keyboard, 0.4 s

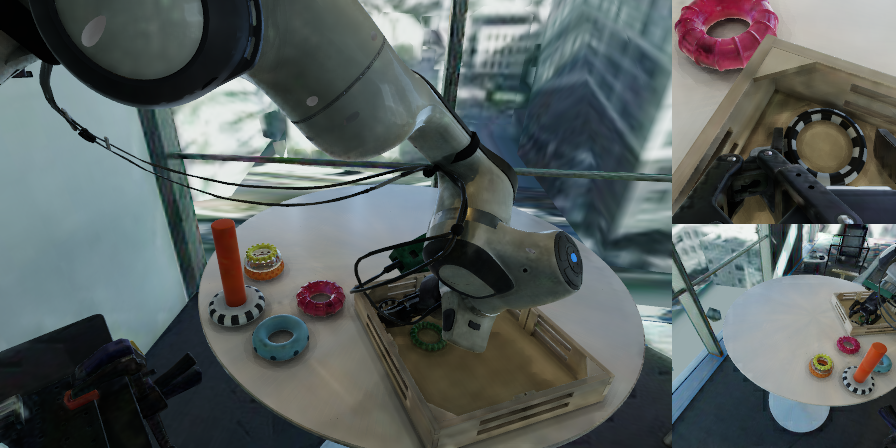R 106 481 551, -47 68 56, 77 0 64, 68. Camera 495, -1 48 88, 100 1 0

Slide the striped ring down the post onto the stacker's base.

> a1 x3
